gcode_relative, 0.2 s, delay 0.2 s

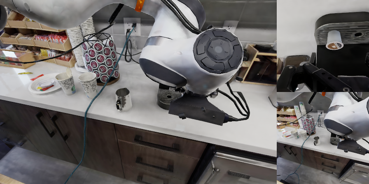R 517 -642 152, 68 -3 -74, 4 100 0, 87. Camera 65 -581 476, 76 25 -61, 30 -95 -2

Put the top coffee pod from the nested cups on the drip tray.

G91 G1 X0.2 Y-0.1 Z-0.5 A0.0 B0.0 C0.0 S88.0
